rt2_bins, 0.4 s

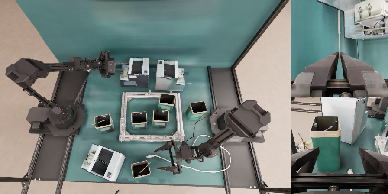R -214 -57 111, -19 98 -11, 98 19 0, 69. L 342 213 119, 59 -53 -61, -71 2 -70, 1. Camera -315 4 979, 45 1 -89, 4 -100 1

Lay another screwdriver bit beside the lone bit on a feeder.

0 119 127 113 125 127 134 0 127 128 127 129 128 128 255
